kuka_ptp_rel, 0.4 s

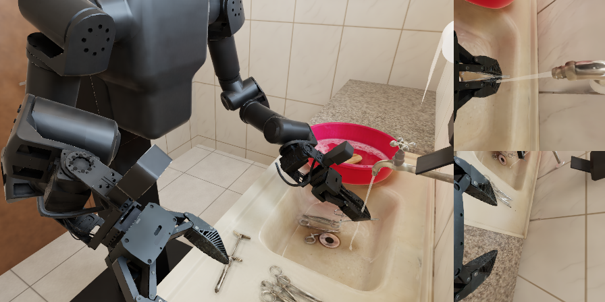R joints 19 -7 -28 -152 16 72 57, 372 -335 306, 77 22 -60, 25 -97 -2, 95. L joints -5 23 -30 -103 39 32 47, 513 176 121, 80 15 -57, 10 -99 -12, 5. Camera 496 -549 675, -44 75 -49, 86 50 0

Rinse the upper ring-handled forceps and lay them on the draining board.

L: PTP_REL {A1 -1.23, A2 0.17, A3 -1.11, A4 0.97, A5 -1.09, A6 -0.43, A7 -1.46}
L: GRIP(0.0)
